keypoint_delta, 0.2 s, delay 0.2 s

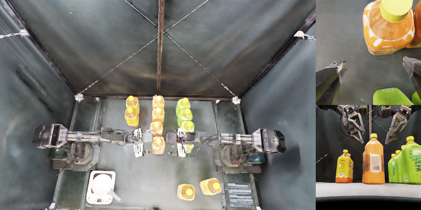R 86 1058 241, -59 81 -2, 5 6 100, 69. L -27 1055 241, 64 77 0, -9 8 99, 69. Camera 1251, 2 90 43, 100 -2 0

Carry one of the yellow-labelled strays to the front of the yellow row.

R521482452519511495525517494 L506481459489513490489506490
